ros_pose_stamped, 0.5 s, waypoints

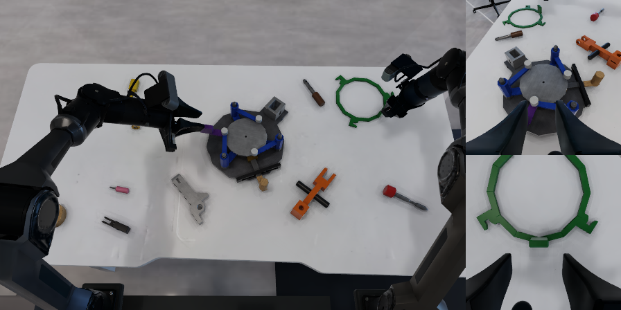R 481 -380 74, 20 17 -97, 65 -76 0, 47. L 376 99 172, 18 -80 -57, -98 -22 0, 26. Camera 2 1 852, 40 2 -92, 2 -100 -1
right_pose: {position: {x: 0.4815, y: -0.3799, z: 0.0736}, orientation: {x: -0.931, y: -0.342, z: -0.123, w: 0.046}}
right_gripper: {position: 0.0472}
left_pose: {position: {x: 0.3761, y: 0.0988, z: 0.1725}, orientation: {x: 0.693, y: -0.554, z: 0.362, w: 0.287}}
left_gripper: {position: 0.0264}

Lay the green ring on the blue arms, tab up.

right_pose: {position: {x: 0.4917, y: -0.3724, z: 0.0205}, orientation: {x: -0.930, y: -0.343, z: -0.122, w: 0.046}}
right_gripper: {position: 0.0476}
left_pose: {position: {x: 0.3761, y: 0.0987, z: 0.1725}, orientation: {x: 0.693, y: -0.554, z: 0.361, w: 0.287}}
left_gripper: {position: 0.0272}
